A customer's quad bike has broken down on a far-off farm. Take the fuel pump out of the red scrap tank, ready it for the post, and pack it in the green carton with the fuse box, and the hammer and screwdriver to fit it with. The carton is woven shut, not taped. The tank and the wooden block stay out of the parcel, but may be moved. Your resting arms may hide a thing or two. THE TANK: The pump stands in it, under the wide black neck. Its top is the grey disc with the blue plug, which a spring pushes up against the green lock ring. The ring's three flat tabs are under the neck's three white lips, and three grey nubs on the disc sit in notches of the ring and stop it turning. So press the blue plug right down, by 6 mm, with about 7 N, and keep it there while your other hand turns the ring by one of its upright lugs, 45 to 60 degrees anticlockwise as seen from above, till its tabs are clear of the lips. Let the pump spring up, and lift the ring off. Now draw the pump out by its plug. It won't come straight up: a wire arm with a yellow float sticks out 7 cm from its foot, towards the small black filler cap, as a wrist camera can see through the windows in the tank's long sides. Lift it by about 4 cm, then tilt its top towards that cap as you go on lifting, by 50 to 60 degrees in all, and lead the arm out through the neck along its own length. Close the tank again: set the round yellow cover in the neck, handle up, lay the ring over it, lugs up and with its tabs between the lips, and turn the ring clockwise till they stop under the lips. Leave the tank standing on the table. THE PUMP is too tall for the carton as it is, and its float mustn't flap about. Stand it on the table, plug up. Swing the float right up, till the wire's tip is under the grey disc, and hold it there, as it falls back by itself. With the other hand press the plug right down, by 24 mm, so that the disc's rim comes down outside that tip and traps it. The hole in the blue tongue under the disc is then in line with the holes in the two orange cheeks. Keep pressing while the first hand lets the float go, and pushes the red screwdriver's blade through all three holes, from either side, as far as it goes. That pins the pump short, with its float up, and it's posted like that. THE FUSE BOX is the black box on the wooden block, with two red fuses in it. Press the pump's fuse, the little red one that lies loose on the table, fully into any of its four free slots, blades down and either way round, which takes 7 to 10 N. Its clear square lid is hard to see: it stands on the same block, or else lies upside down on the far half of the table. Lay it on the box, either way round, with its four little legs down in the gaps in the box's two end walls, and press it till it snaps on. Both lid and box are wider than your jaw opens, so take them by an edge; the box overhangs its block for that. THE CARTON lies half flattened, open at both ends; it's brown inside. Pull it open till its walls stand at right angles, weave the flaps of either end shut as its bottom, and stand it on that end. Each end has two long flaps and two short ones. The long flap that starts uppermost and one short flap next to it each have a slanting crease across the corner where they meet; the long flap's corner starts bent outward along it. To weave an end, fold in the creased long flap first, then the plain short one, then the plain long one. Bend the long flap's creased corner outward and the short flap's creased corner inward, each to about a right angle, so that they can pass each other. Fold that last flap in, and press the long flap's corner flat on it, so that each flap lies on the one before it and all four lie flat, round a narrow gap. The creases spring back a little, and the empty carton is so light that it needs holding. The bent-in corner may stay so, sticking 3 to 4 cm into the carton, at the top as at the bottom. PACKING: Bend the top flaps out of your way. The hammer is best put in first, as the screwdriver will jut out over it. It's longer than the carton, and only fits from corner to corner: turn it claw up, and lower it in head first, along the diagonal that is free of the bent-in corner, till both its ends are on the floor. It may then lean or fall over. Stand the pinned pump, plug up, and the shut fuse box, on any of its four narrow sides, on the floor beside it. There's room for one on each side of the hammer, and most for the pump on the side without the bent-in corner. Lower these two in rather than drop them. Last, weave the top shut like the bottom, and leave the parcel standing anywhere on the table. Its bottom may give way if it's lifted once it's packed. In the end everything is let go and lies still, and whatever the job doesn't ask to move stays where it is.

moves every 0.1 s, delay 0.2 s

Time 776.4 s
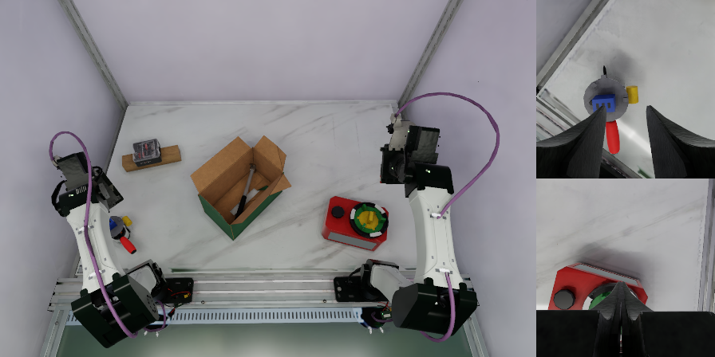C559 R580685366500572570600500500000 L383701344456577547573501568042

L498498506503503501500
L501496508503504500500
L502498505502503499500
L503499504502502499500
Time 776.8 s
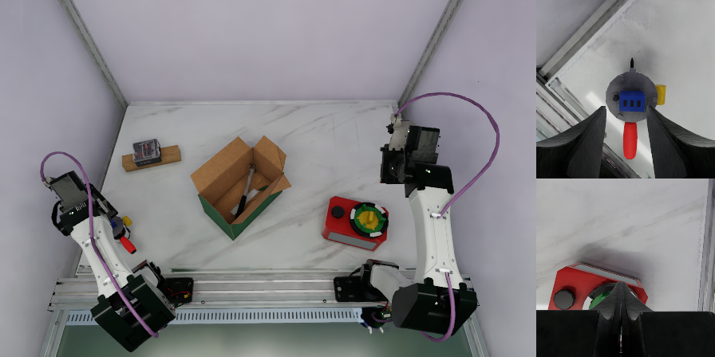C559 R580685366500572570600500500000 L379706338452576543568501573042

L502499504
L503499504
L503499503
L503500503
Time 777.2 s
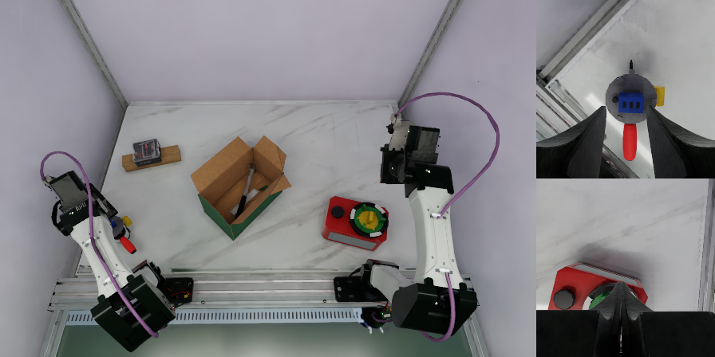C559 R580685366500572570600500500000 L379705339452576544568501573042

L503500503
L503500503
L503500503
L503500502
L503500502
L503500502
L503500502
L503500502
L503500502
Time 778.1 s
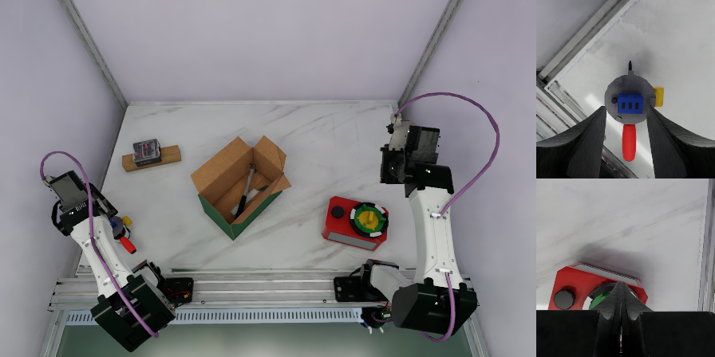C559 R580685366500572570600500500000 L379705339452576545568500573042

L503500501
L503500502
L503500502
L503500502
L502500501
L502500501
L501507504
L499513505
L498515506
L498515506
L498512506
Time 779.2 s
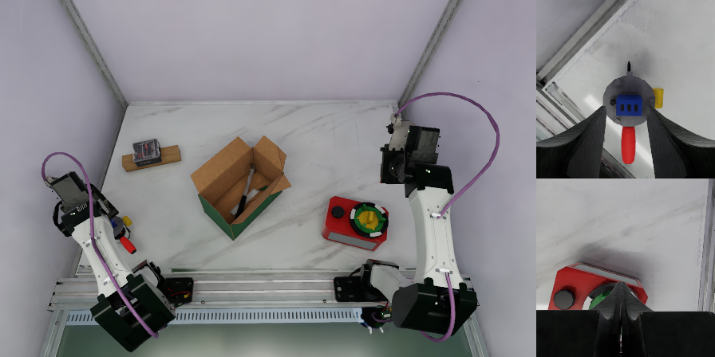C559 R580685366500572570600500500000 L379707339452576545569500573042

L499511506
L499510505
L499509504
L500510503
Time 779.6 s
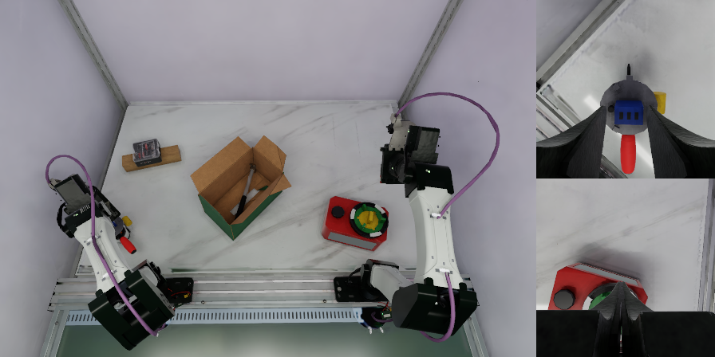C559 R580685366500572570600500500000 L378711340452576545569500573042

L500510503
L501509502
L500505502
L500503502
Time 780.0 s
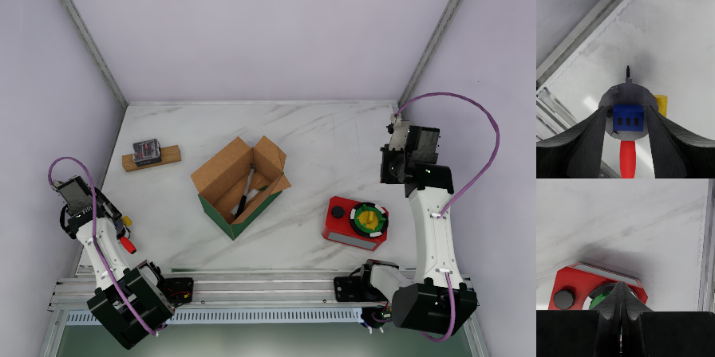C559 R580685366500572570600500500000 L378714340452575545569500572042

L501502502
L501503502
L501503501
L502503501
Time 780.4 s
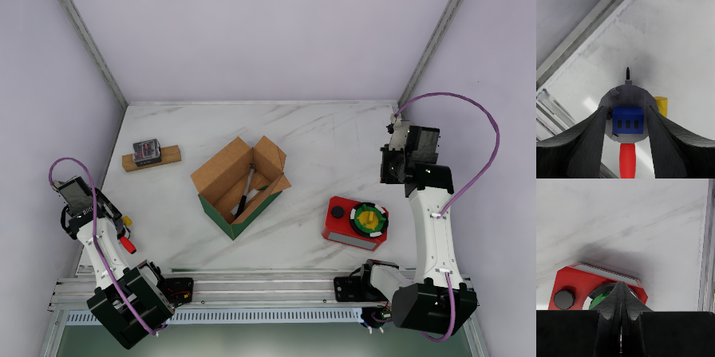C559 R580685366500572570600500500000 L378714341452575546569500572042

L502503501
L502503501
L502503501
L502503500
L502503500
L502503500
L502503500
L502503500
L501502500
L501502501
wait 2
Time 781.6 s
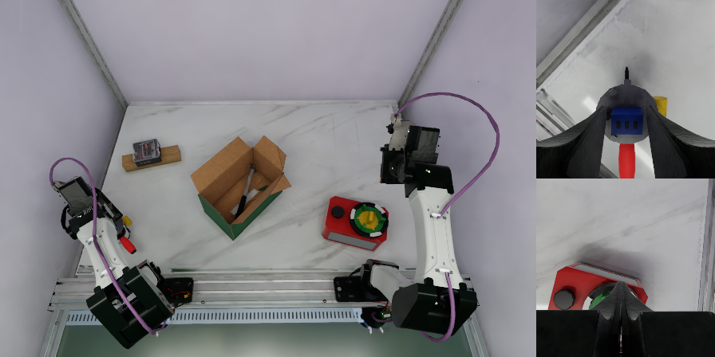C559 R580685366500572570600500500000 L378715341453576546569500572042

hold
hold
L500499500500501500460
L500499500500501500460
L500500500500500500470
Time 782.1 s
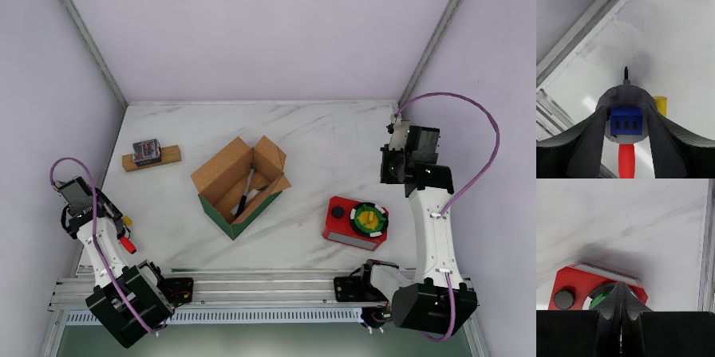C559 R580685366500572570600500500000 L378715341453576546569500572036

L500500500500500500470
L500499500500500500470
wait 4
L500487500
L500474500
L500459500
L499446503
L498437510503502503490
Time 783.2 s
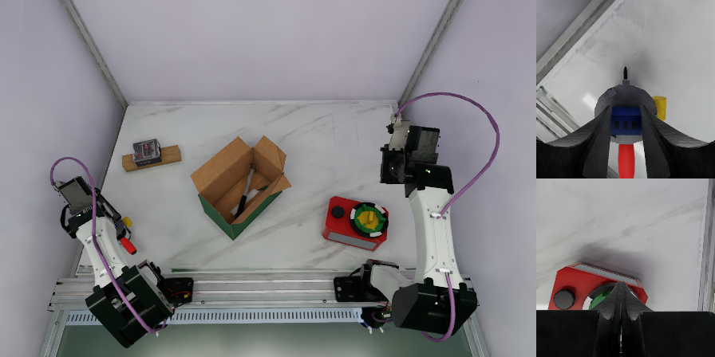C559 R580685366500572570600500500000 L379714340455578544570500572030

L501438514503503503490
L511441522502506502490
L518442529502508501490
L526442536502510501490
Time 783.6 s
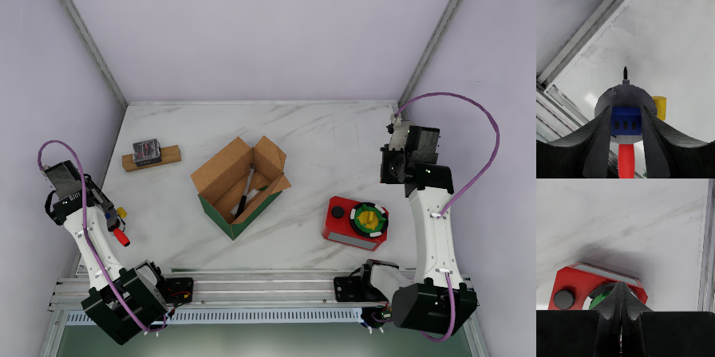C559 R580685366500572570600500500000 L380699343456577546572500569030

L529441539503510502490
L534443539503509503490
L538445537503508503490
L535453529503506503490
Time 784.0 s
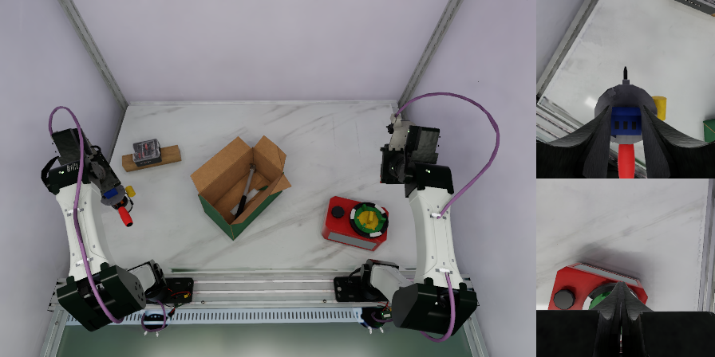C559 R580685366500572570600500500000 L390685357466578553583499556030

L530460522503504502490
L526465516503502502490
L515471509503500503490
L517471510504500503490
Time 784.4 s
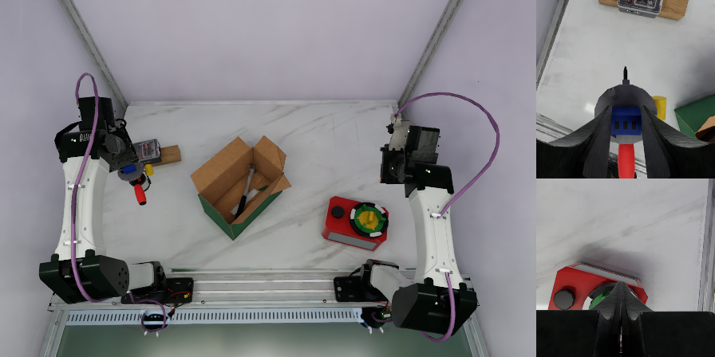C559 R580685366500572570600500500000 L404675368475578557591498542030

L522471511504501503490
L528467514504503503490
L521471512505502502490
L521473509505501502490
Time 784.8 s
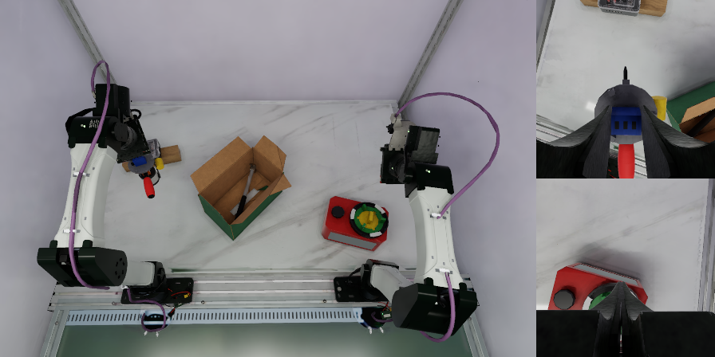C559 R580685366500572570600500500000 L413670372478579557593499536030

L522474506505501502490
L529472508505503503490
L524475507506502502490
L524477505506501502490
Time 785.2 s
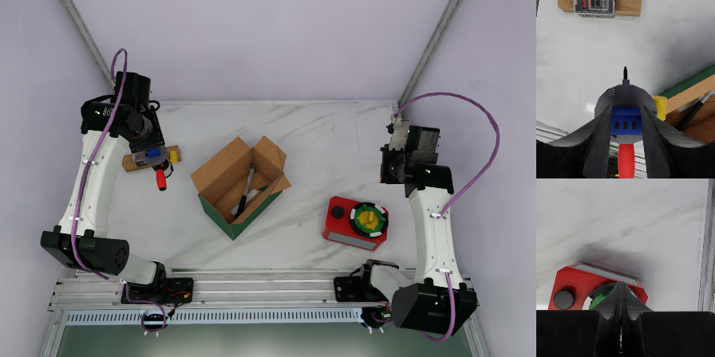C559 R580685366500572570600500500000 L424667376483579558596500529030

L524478502505501502490
L530475503505502502490
L524477503506501501490
L524480501506501501490
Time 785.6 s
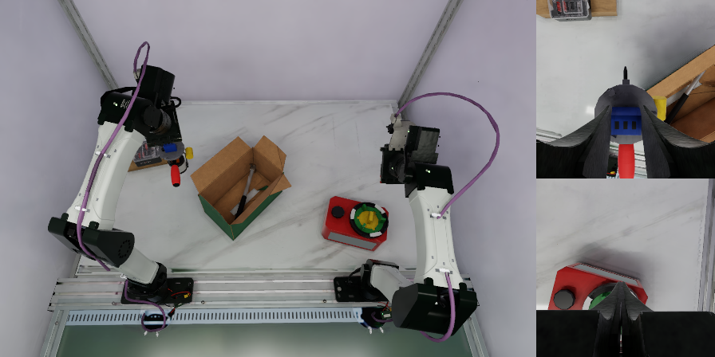C559 R580685366500572570600500500000 L435664378488579560598500521030

L523482498505501502490
L529480497506502502490
L523480499506501501490
L524484496506501500490
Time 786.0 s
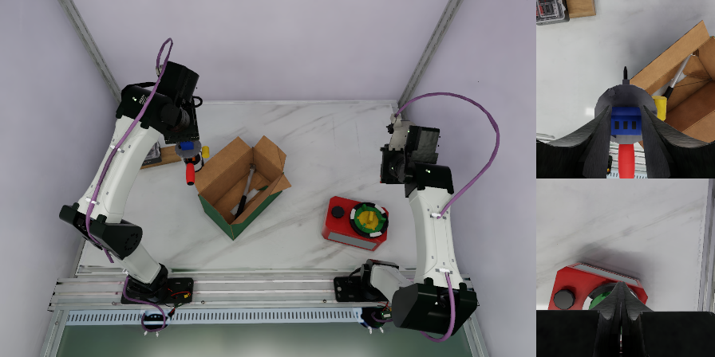C559 R580685366500572570600500500000 L447662378492579560599500513030

L523485495506501501490
L526486494506501501490
L527489494506502501490
L523494495506501500490
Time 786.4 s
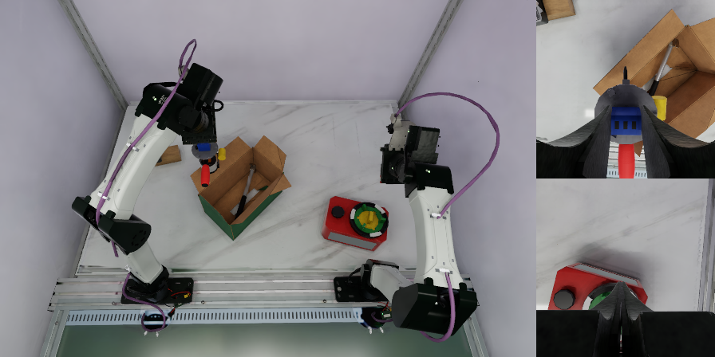C559 R580685366500572570600500500000 L459662376497579561600500505030

L511502497507498500490
L505509500507497500490
L499506503507496500490
L495497505510496498490
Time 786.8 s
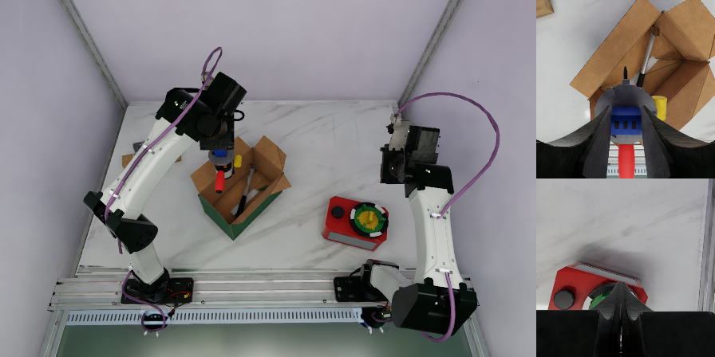C559 R580685366500572570600500500000 L469666373500581559600501498030

L494489507513495496490
L492491506512495496490
L492488505511496496490
L493487506511496496490
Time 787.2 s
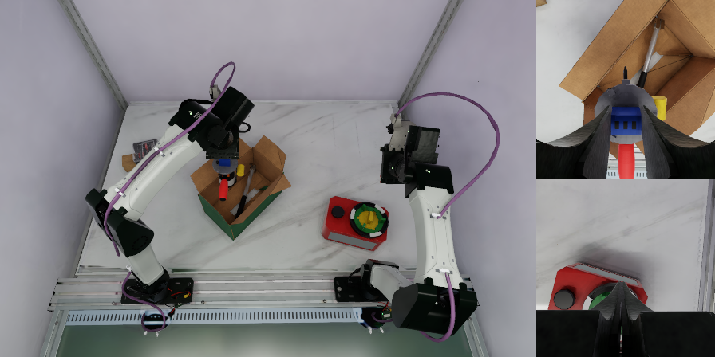C559 R580685366500572570600500500000 L470675373498582557600503499030

L493485507511496497490
L493485506510496497490
L493485506510496497490
L492486505510496497490
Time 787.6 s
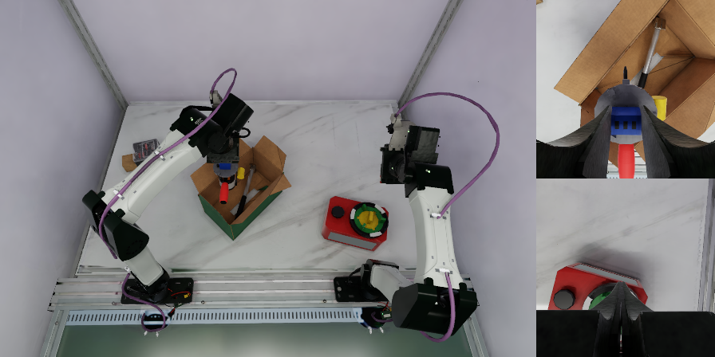C559 R580685366500572570600500500000 L470678373499581558600502499030

L491487504510496497490
L492483505510496497490
L492480505510496497490
L493477506510496497490
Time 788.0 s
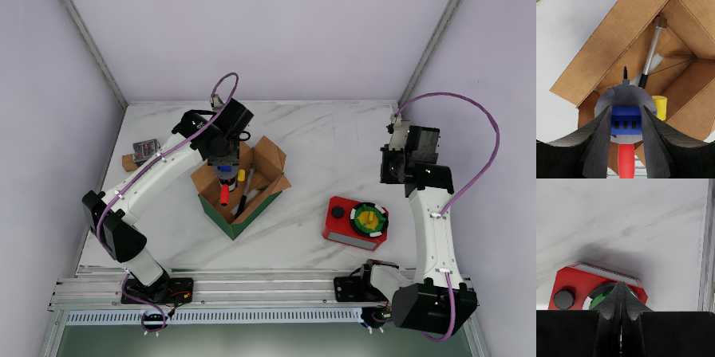C559 R580685366500572570600500500000 L470681373499581558600502499030

L492478505509496498490
L492478504509496498490
L491478504509496498490
L491478504509496498490
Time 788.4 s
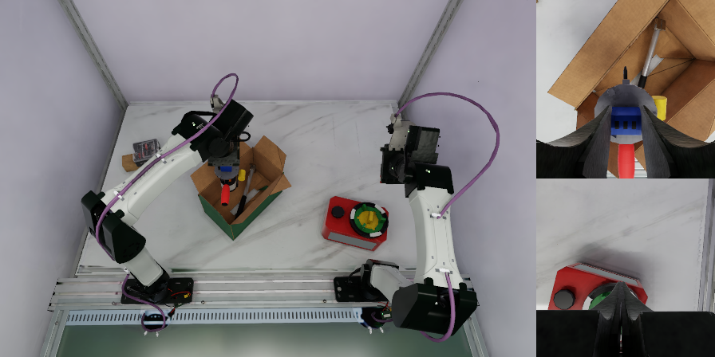C559 R580685366500572570600500500000 L470681373500581559600501499030

L491478504509496498490
L491478504509496498490
L491478504509496498490
L492480504508497498490
L494486503506497499490
L498494503503498500490
L500500503
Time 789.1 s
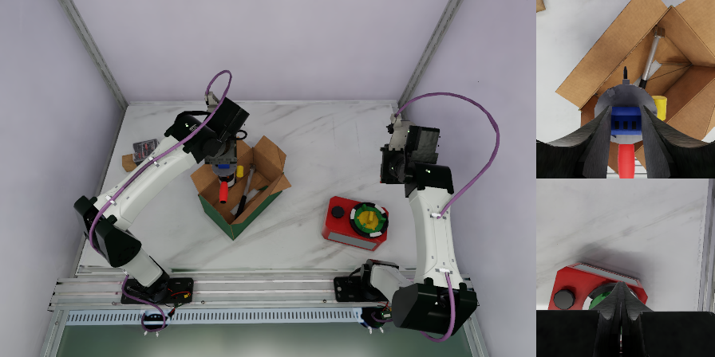C559 R580685366500572570600500500000 L469677373500577564600500501030

L501501504
L501501503
L501501503
L501501503
L501501503
L501501503
L501501503
L501501503
L502501503
L502501503
L502501502
L502501502
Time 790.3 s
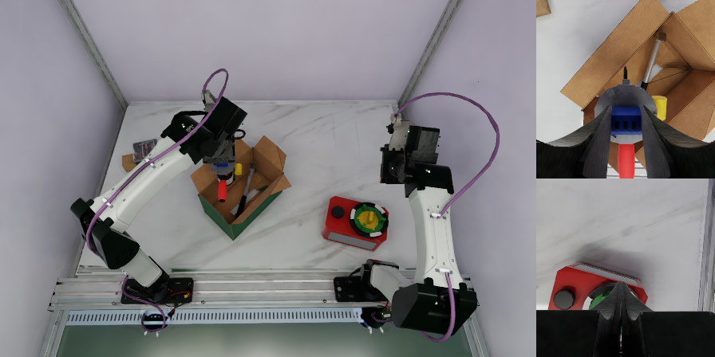C559 R580685366500572570600500500000 L468676373499576565600500502030

L502501502
L503506502
L504512502500501500490
L504518502500502500490
L504523501499503501490
L503523499
L503520499
L503521499
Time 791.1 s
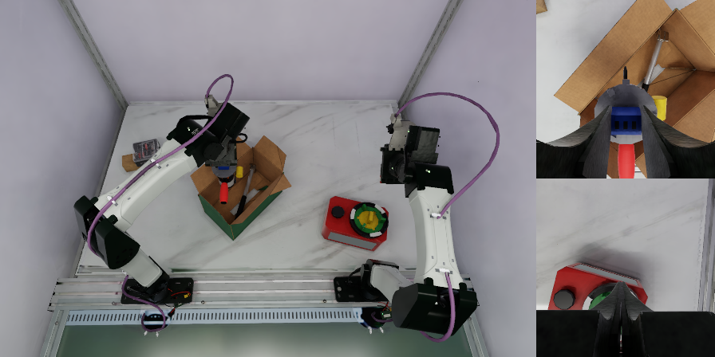C559 R580685366500572570600500500000 L468681374498576564600501502030

L502520498502502499490
L502518499502502498490
L502517499502502498490
L502517499503502498490
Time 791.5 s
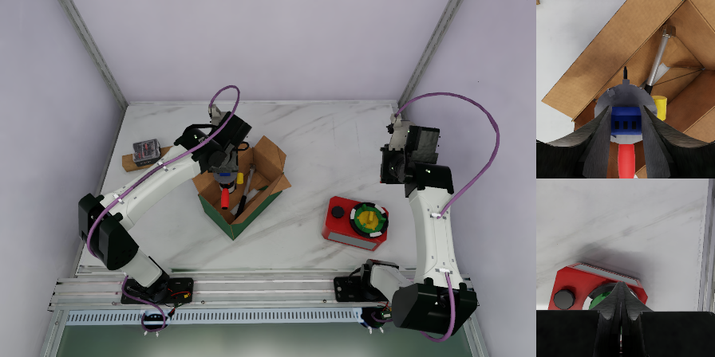C559 R580685366500572570600500500000 L468690374497577563600502502030

L502518499502502498490
L502518499502502498490
L503518499502502498490
L503516500502502498490
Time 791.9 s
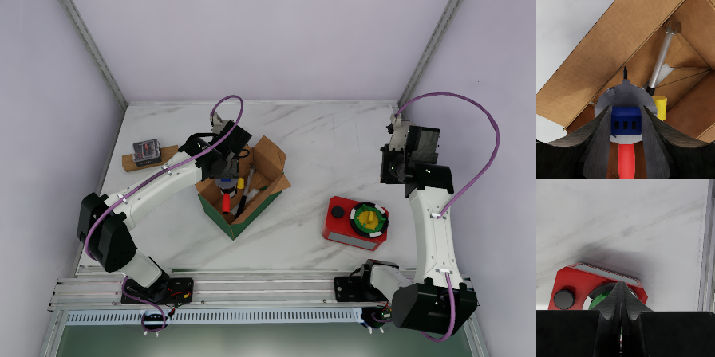C559 R580685366500572570600500500000 L468697374497577563600502502030

L502514499502502498490
L502512499502502498490
L502512499502502498490
L501512498502502498490
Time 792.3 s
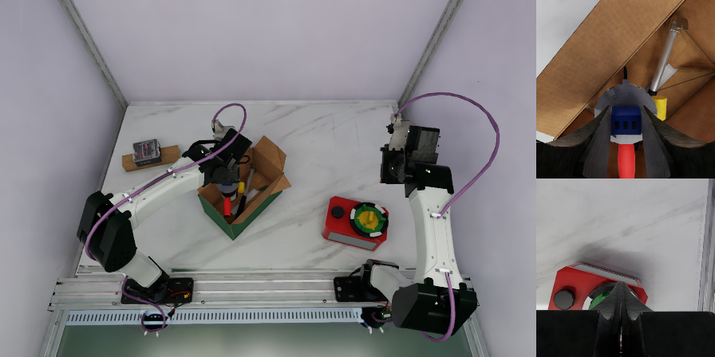C559 R580685366500572570600500500000 L468703374497577564600502502030

L502511498502502498490
L502507498501502499490
L502505499501502499490
L502504499501502499490
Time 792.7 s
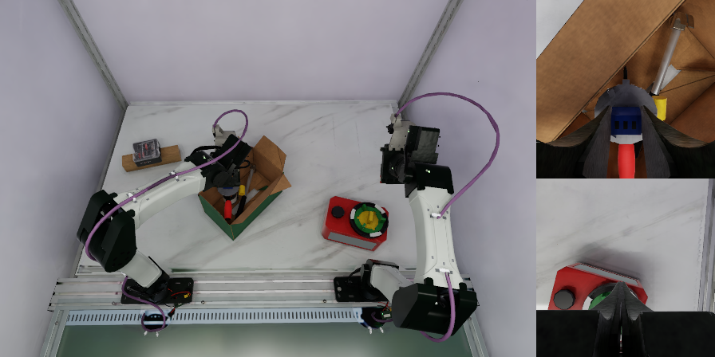C559 R580685366500572570600500500000 L468708374497577564600502502030

L501505498
L500507497
L500508496
L500509497
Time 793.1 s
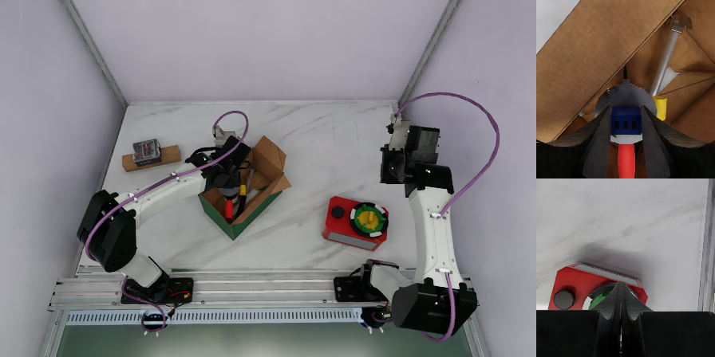C559 R580685366500572570600500500000 L469709375498576565600500502030

L500510497
L500508497
L500507497
L500505497
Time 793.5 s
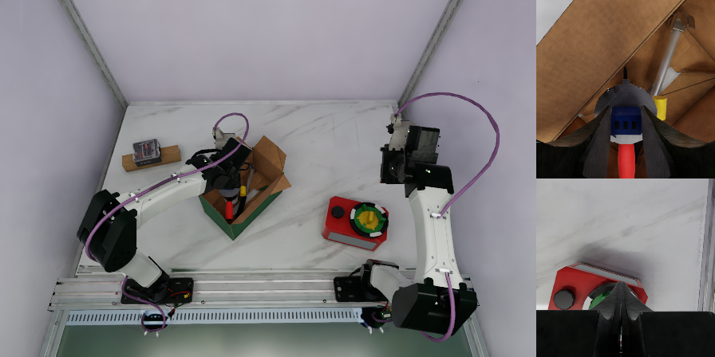C559 R580685366500572570600500500000 L469710374498576565600500502030

L500505496
L499505496
L499505496
L499505496
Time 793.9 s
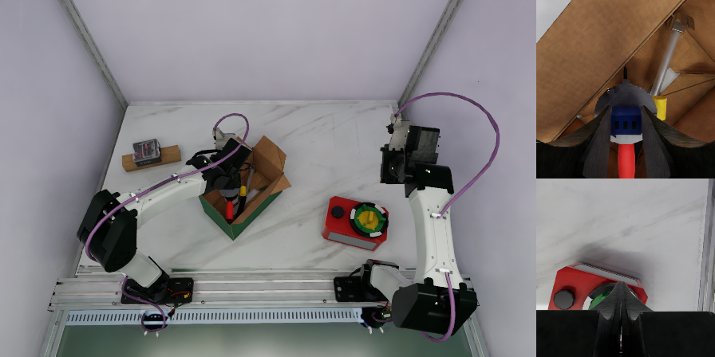C559 R580685366500572570600500500000 L469711375499576565600500502030

L499505496
L499504496
L499505496
L499504496
L499504496
L499504496
L499504496
L499504496
L500504496
L500502497
L501500498
L502499499
L502499499
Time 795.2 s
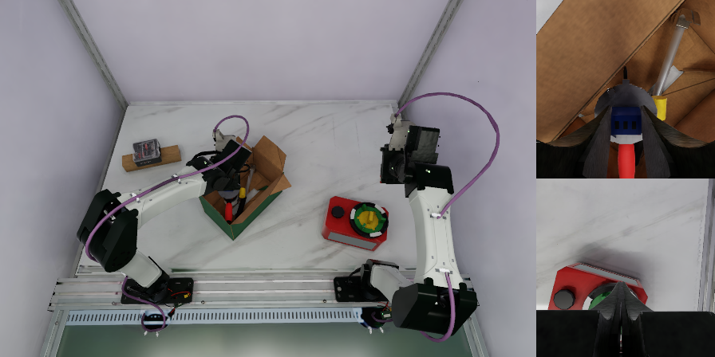C559 R580685366500572570600500500000 L468712374498576565600501502030

L502499499
L502499499
L502499499
L502499499
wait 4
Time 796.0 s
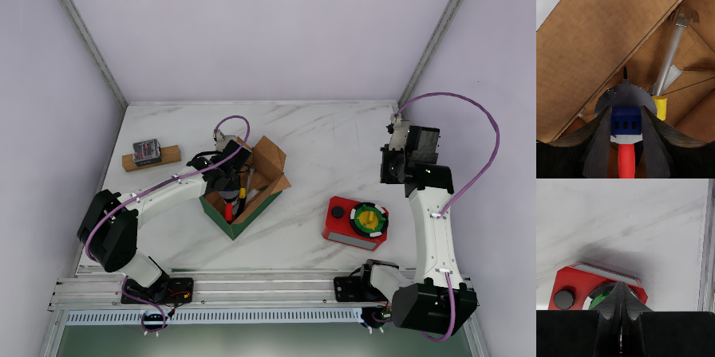C559 R580685366500572570600500500000 L468712374498576565600501501030

L501501499
L502503498
L502505498
L502506497
L501504498
L501502500
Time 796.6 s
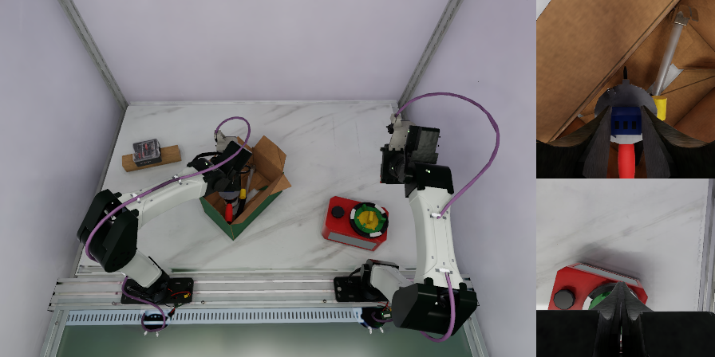C559 R580685366500572570600500500000 L469713373499576565600501500030

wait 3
L500502500
L500503500
L500505500
L500506500
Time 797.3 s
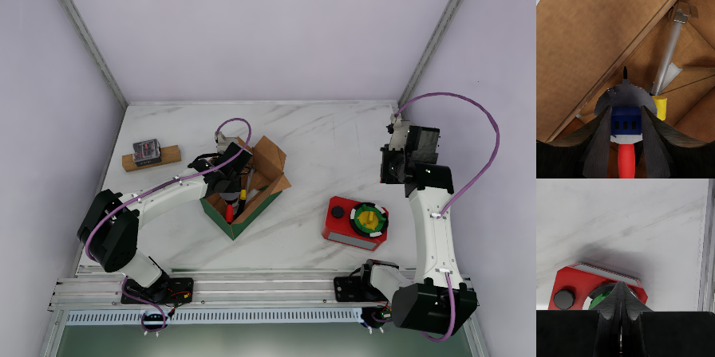C559 R580685366500572570600500500000 L469713373499576565600501500030

L500505499
L500505499
L499505499
L499505499
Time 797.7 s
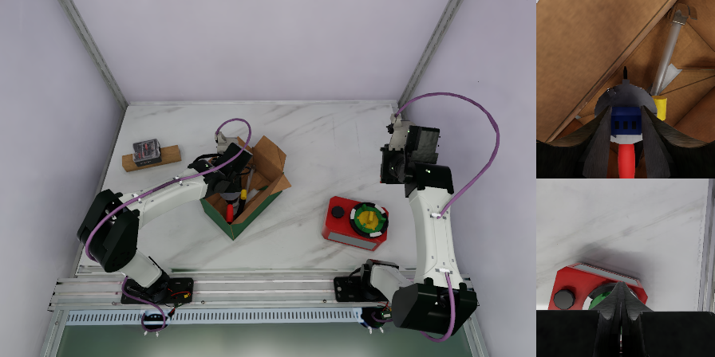C559 R580685366500572570600500500000 L469714373500576565600501500030

L499505499
L499505499
L499505499
L499505499
L499505498
L499505498
L499504498
L499504499
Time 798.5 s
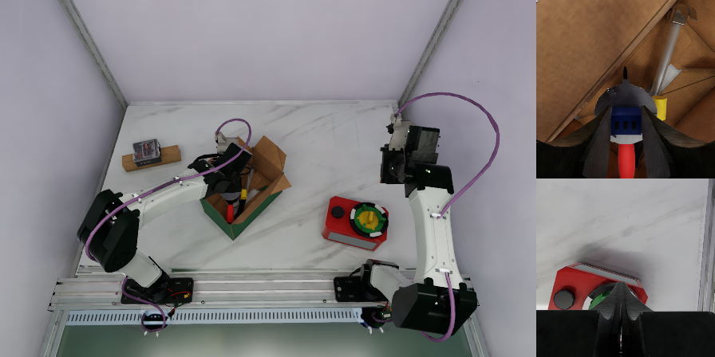C559 R580685366500572570600500500000 L469714374500576566600500500030

L499504499
L499503499
L499503499
L499503499
L499504499
L499504499
L499503499
L499504499
L499504499
L499503499
L499503499
L499504499
L499504499
L499503499
L499502499
L500501500500500500490
L500500500
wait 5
L500500500500500500508
hold
hold
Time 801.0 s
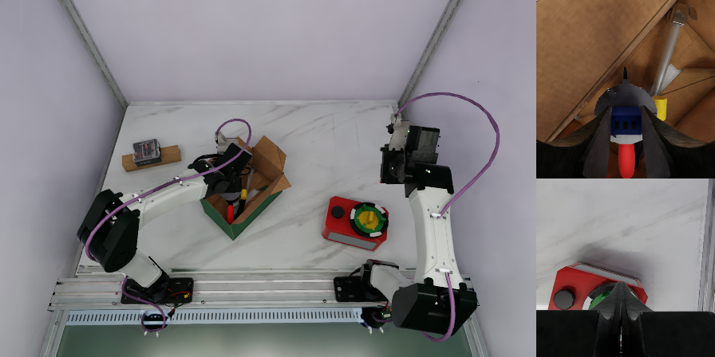C559 R580685366500572570600500500000 L469714374500576566600500500030

hold
hold
L500500500500500500514
L500500500500500500512
L500501500500500500509
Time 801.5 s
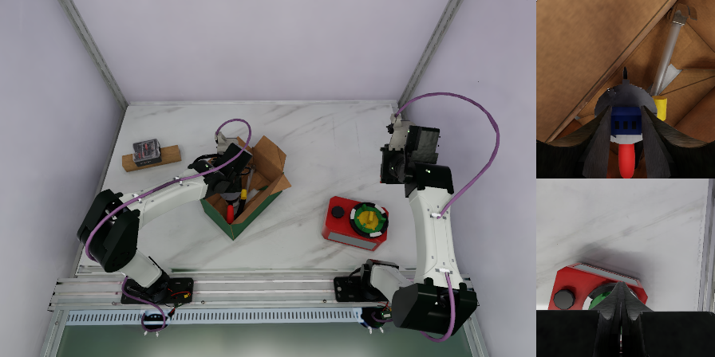C559 R580685366500572570600500500000 L469714374500575566600500500031

L498502498
L497503497
L496503496
L496495496498500502500
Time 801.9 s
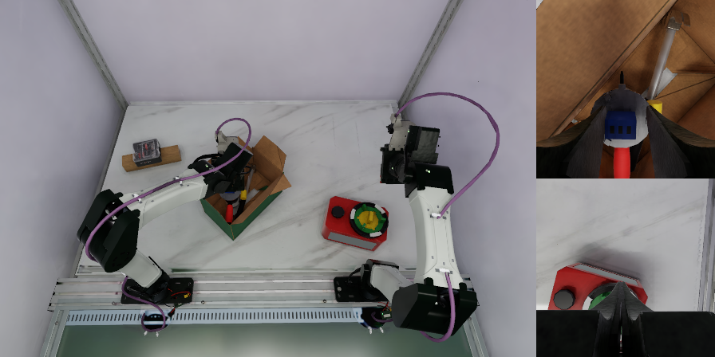C559 R580685366500572570600500500000 L470713375501574567600499500042

L496487496
L496478496
L498467497
L499452499
L498443498
